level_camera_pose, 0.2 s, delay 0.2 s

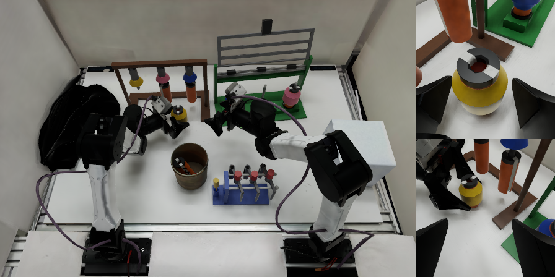R 10 792 590, -79 11 61, 61 0 79, 84. L -121 904 655, 81 10 58, 58 2 -81, 83. Camera 954, -1 85 52, 100 2 0
R503698397421511561561500579084 L470726414581510558558502419083

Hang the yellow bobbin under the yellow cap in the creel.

L470726414580511559559500419019
